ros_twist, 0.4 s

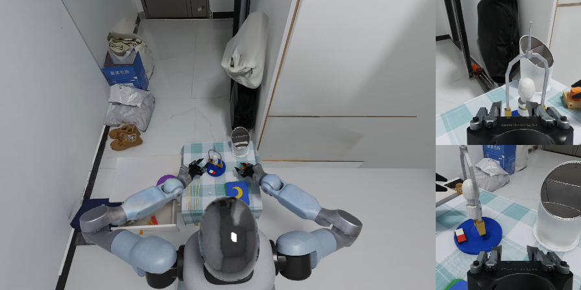R 550 -115 93, 67 45 -59, 56 -83 2, 42. L 563 76 149, 72 -53 -44, -59 -80 -1, 42. Camera -81 20 1327, 54 -1 -84, -5 -100 -2

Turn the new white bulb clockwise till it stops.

right_twist: {linear: {x: 0.002, y: -0.105, z: -0.027}, angular: {x: -0.12, y: 0.17, z: 0.36}}
right_gripper: {position: 0.042}
left_twist: {linear: {x: -0.004, y: -0.042, z: 0.001}, angular: {x: 0.00, y: 0.01, z: 0.37}}
left_gripper: {position: 0.042}
